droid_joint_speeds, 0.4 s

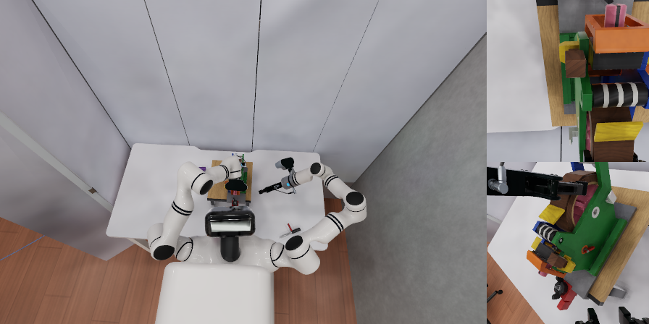R joints 56 50 29 81 -33 55 -27, 336 -124 250, 0 66 -75, 53 -64 -56, 28. L joints -138 -85 32 -78 50 -29 106, 463 13 278, 53 -1 -85, 2 100 0, 40. Camera -178 -48 1465, 48 2 -88, 6 -100 0

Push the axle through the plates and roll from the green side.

[0.00, 0.00, 0.00, 0.00, 0.00, 0.00, 0.00, 0.47, 0.00, -0.02, 0.01, 0.00, 0.00, 0.01, -0.01, 1.00]
